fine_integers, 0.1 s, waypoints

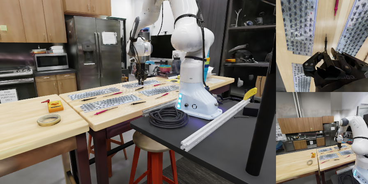R 508 -140 49, -1 -1 -100, -100 -6 1, 26. Camera -413 720 358, 71 -64 -29, -67 -74 -1
50848,-14003,4856,22773,-21348,-4,2562

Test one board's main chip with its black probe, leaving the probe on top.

51817,-14301,3696,23108,-21283,10,2625
